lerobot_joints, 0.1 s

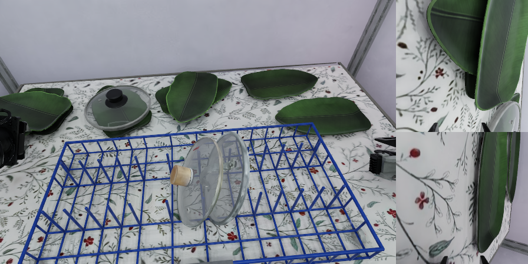R joints -21 104 31 31 -36 -108, 383 -444 32, 78 32 -53, 54 7 84, 27. L joints -3 103 53 5 -8 -85, 452 397 62, 70 10 -71, 71 -13 69, 36. Camera 37 -11 486, 69 -1 -73, -6 -100 -3
{"right_j1.pos": -21.4, "right_j2.pos": 103.8, "right_j3.pos": 31.3, "right_j4.pos": 31.2, "right_j5.pos": -35.8, "right_j6.pos": -108.5, "right_grip.pos": 29, "left_j1.pos": -3.4, "left_j2.pos": 103.0, "left_j3.pos": 52.8, "left_j4.pos": 4.7, "left_j5.pos": -8.0, "left_j6.pos": -84.6, "left_grip.pos": 39}

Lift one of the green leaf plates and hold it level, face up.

{"right_j1.pos": -20.1, "right_j2.pos": 105.4, "right_j3.pos": 33.5, "right_j4.pos": 32.7, "right_j5.pos": -34.9, "right_j6.pos": -106.8, "right_grip.pos": 29, "left_j1.pos": -3.4, "left_j2.pos": 103.0, "left_j3.pos": 52.8, "left_j4.pos": 4.7, "left_j5.pos": -8.0, "left_j6.pos": -84.6, "left_grip.pos": 38}
